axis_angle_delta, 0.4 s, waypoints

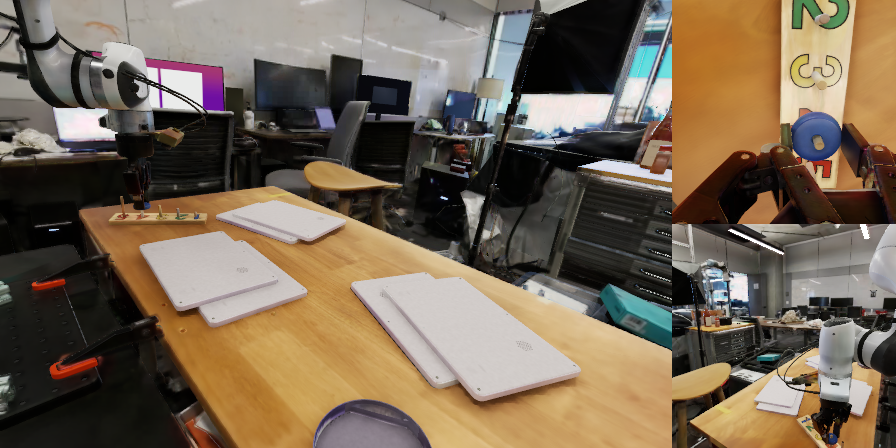R 355 370 50, 0 -1 -100, -49 -87 1, 38. Camera 107 -541 333, 67 66 -34, 72 -69 8

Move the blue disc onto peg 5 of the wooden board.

position: -0.4 -0.1 1.4; rotation: 0.65 0.71 -0.25 1.0; gripper: 0.0
